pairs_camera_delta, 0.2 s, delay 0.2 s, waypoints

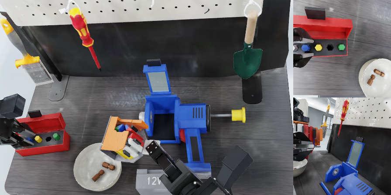R 18 112 751, -53 -54 65, 45 48 76, 7. L -324 113 950, 49 44 75, 5 85 -53, 22. Camera 856, -19 -51 -84

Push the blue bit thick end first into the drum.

R: position x=+0 y=+0 z=+0 rotation rx=-0.1 ry=+0.0 rz=+0.1 grip=-7 | L: position x=-1 y=-1 z=+0 rotation rx=+0.2 ry=-0.2 rz=+0.1 grip=-18
